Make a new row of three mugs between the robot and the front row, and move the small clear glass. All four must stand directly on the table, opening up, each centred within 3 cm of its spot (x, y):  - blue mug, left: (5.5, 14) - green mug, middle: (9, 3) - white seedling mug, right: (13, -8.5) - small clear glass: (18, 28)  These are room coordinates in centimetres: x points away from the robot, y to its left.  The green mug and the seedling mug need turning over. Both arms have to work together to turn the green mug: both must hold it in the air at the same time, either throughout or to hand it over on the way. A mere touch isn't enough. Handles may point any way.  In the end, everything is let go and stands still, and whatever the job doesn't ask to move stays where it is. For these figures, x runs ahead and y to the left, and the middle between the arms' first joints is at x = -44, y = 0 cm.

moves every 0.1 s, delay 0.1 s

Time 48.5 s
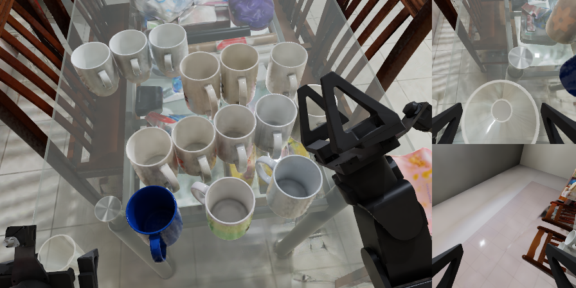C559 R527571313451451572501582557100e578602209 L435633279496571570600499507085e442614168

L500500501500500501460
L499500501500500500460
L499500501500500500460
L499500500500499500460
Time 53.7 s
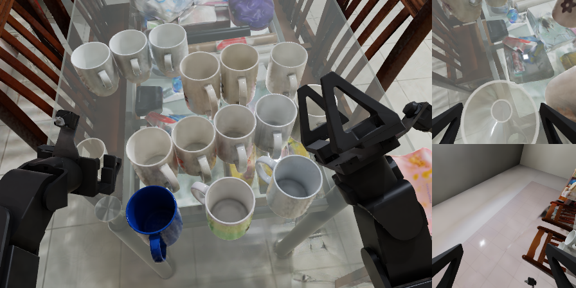C559 R527571313451451572501582557100e578602209 L439633324514571569598499481090e430599213

hold
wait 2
L500491499
L500482499
L501457499
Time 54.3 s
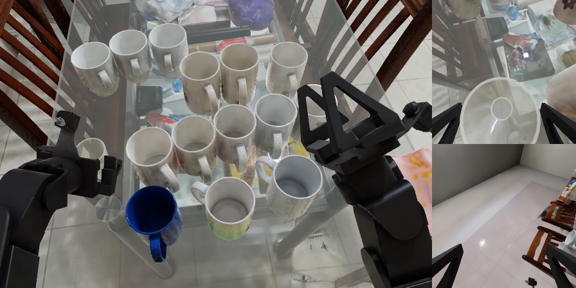C559 R527571313451451572501582557100e578602209 L439633323513573567598499481091e430599213

L503438498503500499500
L509442485506500499500
L516456472506500499500
L517478469503500499500
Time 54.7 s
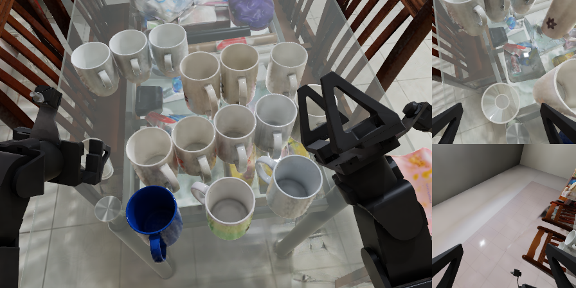C559 R527571313451451572501582557100e578602209 L439615319512573567598502481091e430600212

L517491475502501498500
L509491489502500498500
L504492496502500498500
L504497498
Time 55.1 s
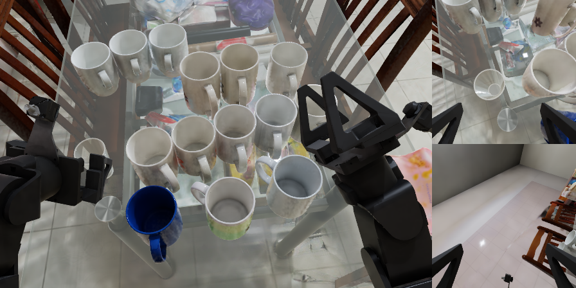C559 R527571313451451572501582557100e578602209 L443611312512572568598502481091e433604205

L504498498
L504498498
L504498498
L503499498
L502500498
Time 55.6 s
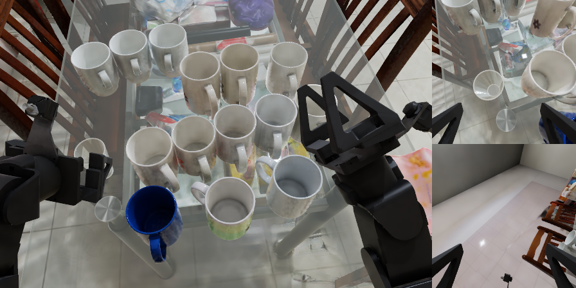C559 R527571313451451572501582557100e578602209 L443611312513572568598501481091e433604205

L500501498
hold
hold
hold
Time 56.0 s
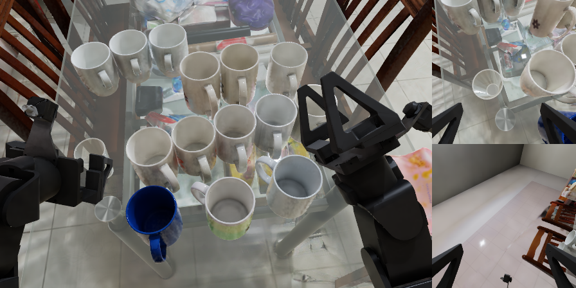C559 R527571313451451572501582557100e578602209 L443611312513572568598500481091e433604205

hold
hold
hold
hold
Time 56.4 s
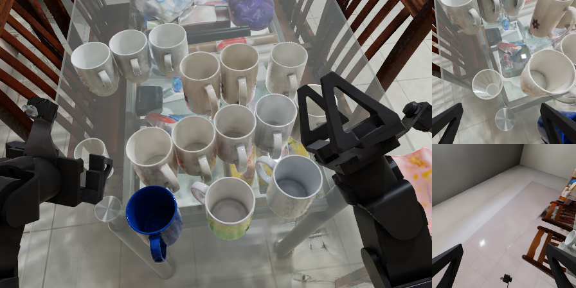C559 R527571313451451572501582557100e578602209 L443611312513572568598500481091e433604205

hold
hold
hold
hold
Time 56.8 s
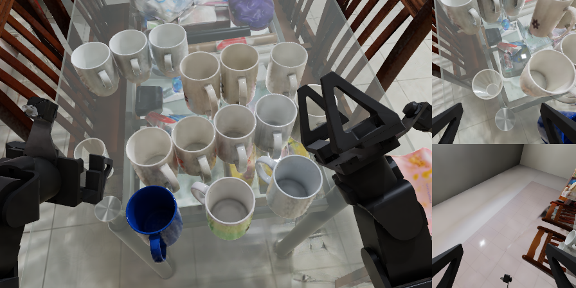C559 R527571313451451572501582557100e578602209 L443611312513572568598500481091e433604205

hold
hold
hold
hold
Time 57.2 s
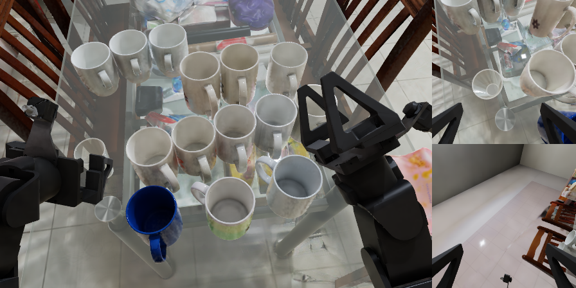C559 R527571313451451572501582557100e578602209 L443611311513572568598500481091e433604205

done
